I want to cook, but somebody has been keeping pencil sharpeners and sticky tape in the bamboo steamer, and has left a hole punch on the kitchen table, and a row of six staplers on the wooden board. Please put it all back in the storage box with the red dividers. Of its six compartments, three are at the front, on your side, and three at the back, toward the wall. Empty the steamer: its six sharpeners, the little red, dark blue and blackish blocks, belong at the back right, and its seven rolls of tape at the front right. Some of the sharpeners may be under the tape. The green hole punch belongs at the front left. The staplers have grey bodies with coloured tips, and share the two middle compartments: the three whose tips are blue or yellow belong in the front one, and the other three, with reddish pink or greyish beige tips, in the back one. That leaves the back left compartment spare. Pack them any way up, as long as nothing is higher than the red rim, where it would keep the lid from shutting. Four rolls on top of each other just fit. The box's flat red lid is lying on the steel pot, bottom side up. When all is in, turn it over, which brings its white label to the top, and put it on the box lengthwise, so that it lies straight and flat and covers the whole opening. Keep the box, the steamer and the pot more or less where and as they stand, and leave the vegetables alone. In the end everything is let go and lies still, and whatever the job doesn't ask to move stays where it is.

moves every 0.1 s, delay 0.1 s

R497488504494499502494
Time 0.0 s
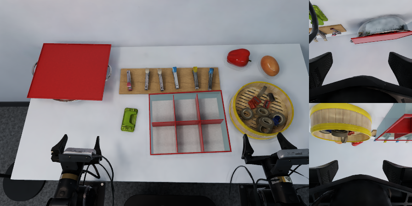C567 R575677293497529596400501496099 L428679293499537593401488504100

R495475508488499503494
R489457525478498505485
R484447540472498507488
R479456559468499507483
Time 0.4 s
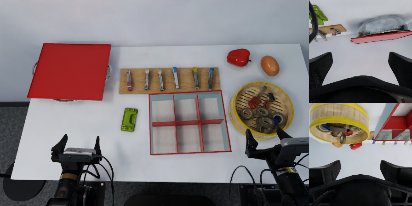C567 R573669297494545589400496495086 L428679293499537593401488504100

R476469571467501505489
R475491577468502502485
R473506578470503500490
R472524575472503499486
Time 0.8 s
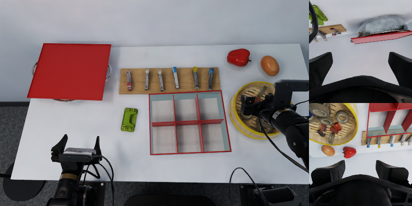C567 R565659321490574567401487499066 L428679293499537593401488504100

R471536571473504497491
R471547564476504496488
R471554558477504495492
R474559547480504495490
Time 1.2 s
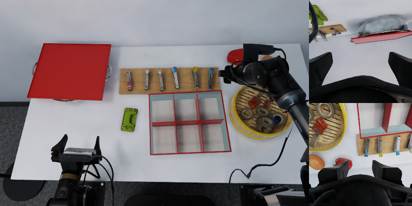C567 R556673345493591540401490506050 L428679293499537593401488504100

R476560538482504495493
R481552527485503495493
R485544520488503495500
R491530512492502496500
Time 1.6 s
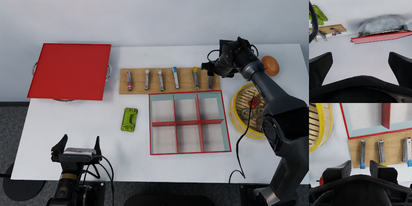C567 R547695358499598519401497512039 L428679293499537593401488504100

R495520508495501497500
R498509504498500498500
R499502502
hold
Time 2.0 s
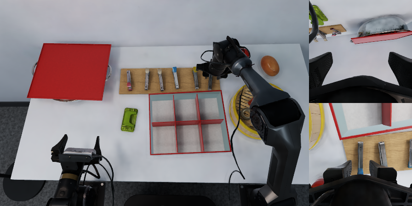C567 R546700359501599515401499513039 L428679293499537593401488504100

hold
R500499501
R501499501
R500499501
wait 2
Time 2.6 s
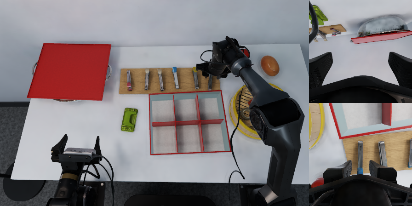C567 R546700360502599515401500513039 L428679293499537593401488504100

hold
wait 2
R500511501499501500500
R500522501498501501500
R500526501
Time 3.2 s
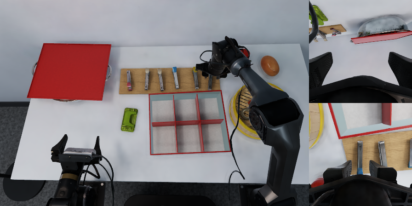C567 R546701360502599515401500513039 L428679293499537593401488504100

R500525501
R500518500
R500512499
R500507499
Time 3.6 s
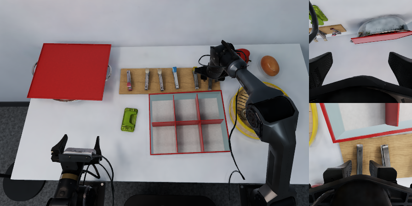C567 R546708360502599513401500513039 L428679293499537593401488504100

R500505499
R500504498500500501489
R500503498500500501489
R500503498500501501475
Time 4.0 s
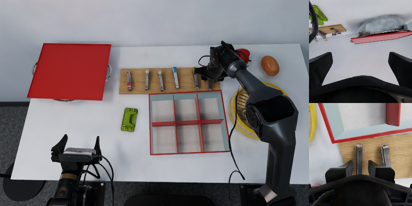C567 R546708360502599514401500513031 L428679293499537593401488504100

R500501499500501501480
R500500500500501501481
R500499500500500501488
R501499500500500501488
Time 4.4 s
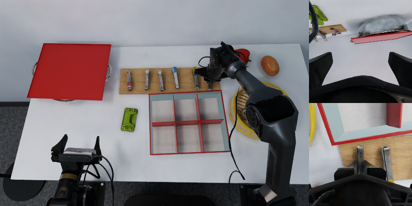C567 R546709360502599513401500513012 L428679293499537593401488504100

R501499500500500500488
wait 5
R500486500
R500473500
R498450498504499501490
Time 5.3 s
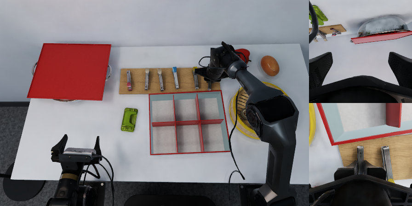C567 R546708360501599513401500513012 L428679293499537593401488504100

R497431496509498501490
R488443471506496499490
R480464446501495496490
R475487425496494493490
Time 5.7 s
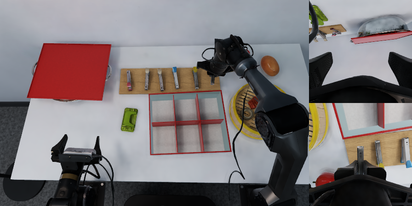C567 R544691355500598519401498512012 L428679293499537593401488504100

R474498418494494492490
R476499419496494493490
R477498420498494493490
R478498425500495494490
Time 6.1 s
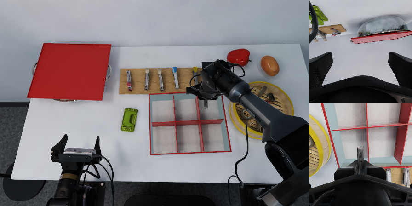C567 R535689328506599513400505504012 L428679292499537593401488504100

R479499430501495495490
R484505443501496495490
R488511454501497496490
R493512469501498496490
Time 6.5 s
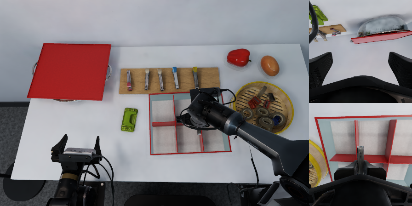C567 R527689305510599513401510498012 L428679292499537593401488504100

R495510480501499497490
R496505491
R497501498
hold
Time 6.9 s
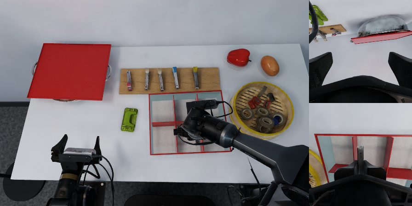C567 R526693298513598512401513498012 L428679292499537593401488504100

hold
hold
R500513502
R500527502
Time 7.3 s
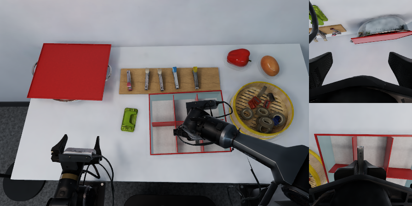C567 R526693298513598513401514498012 L428679292499537593401488504100

R500540501
R501546500
R500539500
R500531501
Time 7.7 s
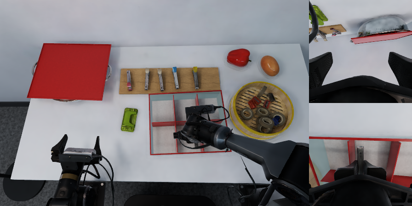C567 R526704298513598513401514497012 L428679292499537593401488504100

R500518501501499500506
R501509501
R501504500500500499514
R501502500
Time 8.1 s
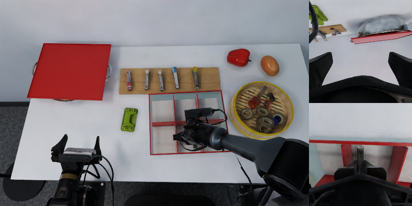C567 R525709299512598515401512497014 L428679292499537593401488504100

R501489499
R501476499500500499492
R501454505501499501495
R499437511501499503500
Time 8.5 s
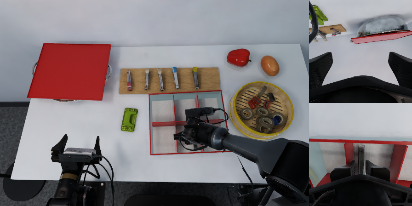C567 R526706299513598515401514497020 L428679292499537593401488504100

R501450536501499504505
R505469560501500503500
R507487577501499503507
R507497582501499503505
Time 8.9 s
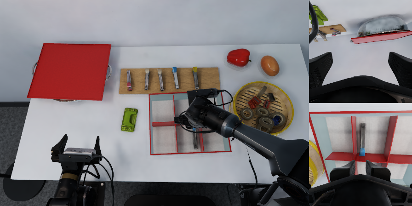C567 R526691312508598518400509497024 L428679292499537593401488504100

R507500583500498504507
R506500583500498504505
R506500578501498504506
R506500574501499504500
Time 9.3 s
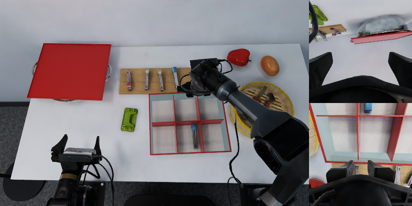C567 R528691341504598520400505496032 L428679292499537593401488504100

R505506560500499504505
R504511549500499504500
R502516529500499503500
R501517515
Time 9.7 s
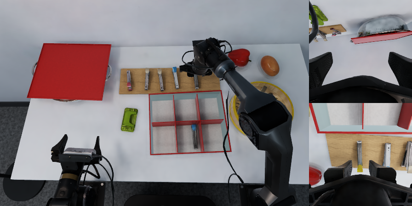C567 R531695360501598521400502496037 L428679292499537593401488504100

R499510507
R499504505
R499501503
R500500503
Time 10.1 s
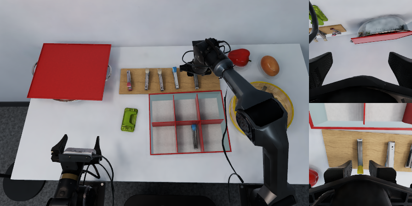C567 R531698362501598521400501496037 L428679292499537593401488504100

R500500503
R500500502
R500500502
R500499502
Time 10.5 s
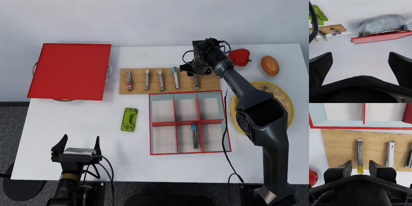C567 R531698362500598521400501496037 L428679292499537593401488504100

hold
hold
hold
hold
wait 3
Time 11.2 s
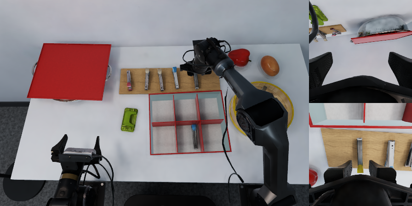C567 R531698363499598521400500496037 L428679292499537593401488504100

hold
R500514500498500500500
R500527501495500500500
R500532501496500501500
R500529500
R500518499
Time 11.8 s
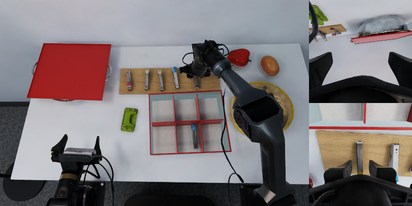C567 R531705363499598518400499496037 L428679292499537593401488504100

R501512498
R501508497
R501506497
R502505496499500499490
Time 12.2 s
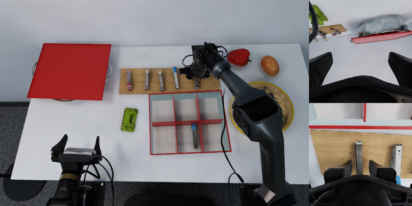C567 R530708364498598519400499496037 L428679292499537593401488504100

R502504496498500499490
R502504496498500499475
R502503496498500499480
R502502496499500499482
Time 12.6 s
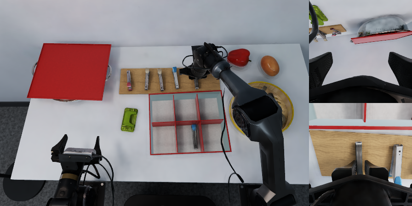C567 R530708364498598519400499496015 L428679292499537593401488504100

R501502496499500499488
R501502497499500499489
R501502497499500499489
R501502497
R501502497
R501501498
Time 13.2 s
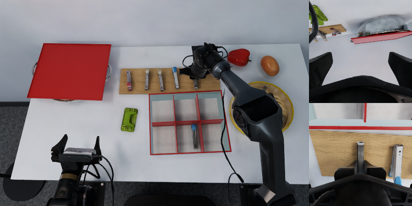C567 R530708364498598519400499496012 L428679292499537593401488504100

hold
hold
R500487499
R500473499
R499450496503500502490
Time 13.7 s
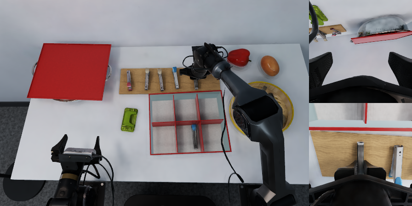C567 R531708363499599517400500496012 L428679292499537593401488504100

R496429497509500506490
R486436474507500507490
R479457448501500506490
R473481426497500505490
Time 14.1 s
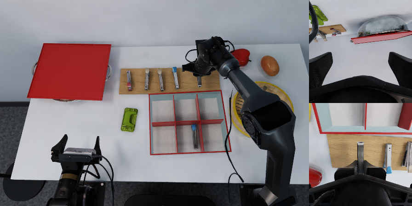C567 R531692356498598519400499496012 L428679292499537593401488504100

R471491421498500506490
R471491423502501508490
R470489426504501510490
R471489431504502510490
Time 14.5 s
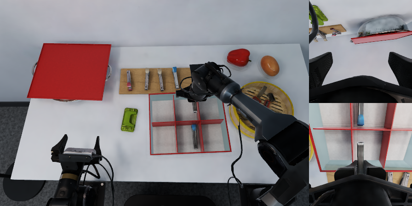C567 R524691327496599513400497495012 L428679292499537593401488504100

R471490435504502510490
R475496447503502509490
R478501457503502508490
R483502473503501507490
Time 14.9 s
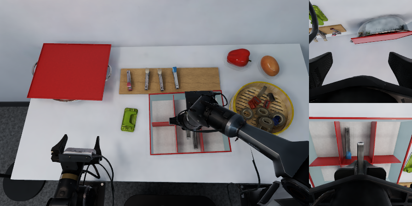C567 R517691304491599513400491496012 L428679292499537593401488504100

R485500483504501506490
R488496494504500506490
R489493501504500505490
R490492505503500505490
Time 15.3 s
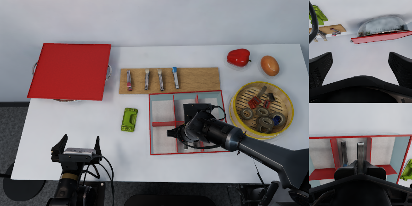C567 R515694297490598514401490497012 L428679292499537593401488504100

R491491506503500504490
R491491505503500504490
R491491505503500505490
R492492505503500504490
R493493505502500503490
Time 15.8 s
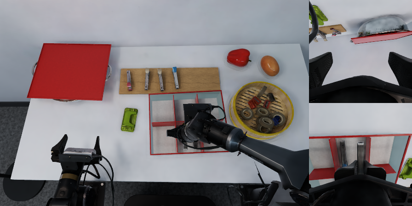C567 R515693297488598515401488497012 L428679292499537593401488504100

R495496503
R497497502
hold
hold
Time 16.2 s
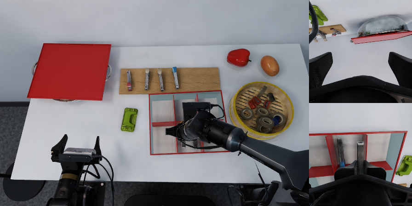C567 R513692298486598517401486497012 L428679292499537593401488504100

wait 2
R501514499
R501528499
R502542498
R505551497
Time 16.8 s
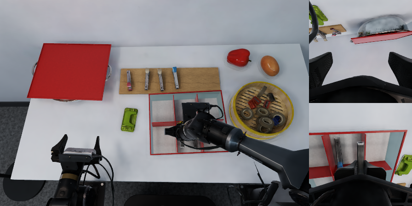C567 R512695299484597518401484497012 L428679292499537593401488504100

R505544497
R505535498
R505522498500499499506
R505514498
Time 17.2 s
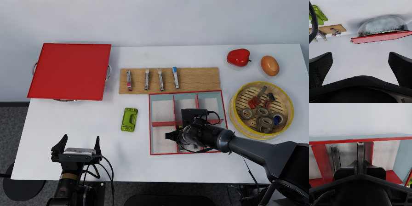C567 R513707299484597517401485497012 L428679292499537593401488504100

R505508498499500498514
R506506498
R506493497
R505480497499500498492
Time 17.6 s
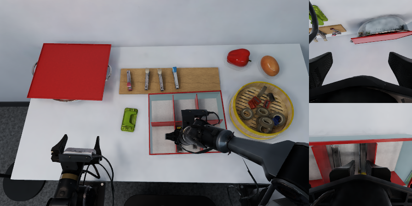C567 R513708299484597518401484497024 L428679292499537593401488504100

R504459505500499497495
R503445512501498496500
R502458537502498495505
R502477560502498494505
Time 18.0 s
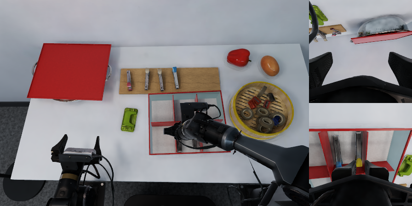C567 R511694302485597520401485495020 L428679292499537593401488504100

R502495577503498494507
R501505581502497493505
R501507581502497493507
R501507581502497493505
